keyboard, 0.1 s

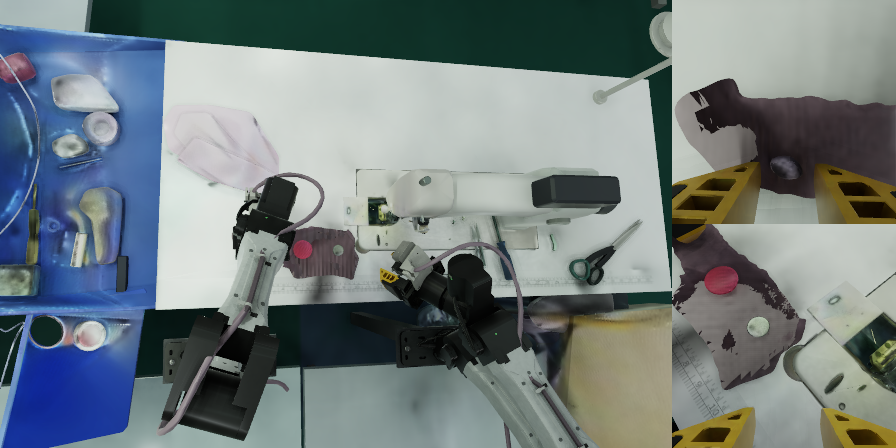R 293 855 31, -56 70 44, 61 0 79, 33. L 38 917 66, -1 100 -1, 100 1 2, 26. Camera 936, 21 97 12, 98 -21 0

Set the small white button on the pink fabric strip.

R> x1 L> a8 r12 i1
